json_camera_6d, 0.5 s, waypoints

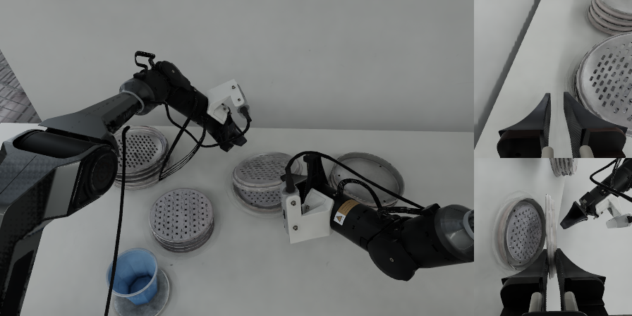R 101 45 539, -51 -32 80, -18 -87 -46, 11. L 2 -48 656, 65 41 64, 26 68 -69, 16. Camera 496, 3 -70 -71
{"right": {"position": [0.101, 0.045, 0.539], "rotation": [-0.842, 0.378, -0.385, -0.178, -0.869, -0.462], "gripper": 0.011}, "left": {"position": [0.002, -0.048, 0.656], "rotation": [0.718, -0.612, -0.332, 0.256, 0.676, -0.691], "gripper": 0.016}}

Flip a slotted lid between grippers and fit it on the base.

{"right": {"position": [0.099, 0.040, 0.536], "rotation": [-0.843, 0.367, -0.394, -0.157, -0.867, -0.473], "gripper": 0.000}, "left": {"position": [0.006, -0.051, 0.656], "rotation": [0.714, -0.579, -0.393, 0.207, 0.712, -0.671], "gripper": 0.016}}
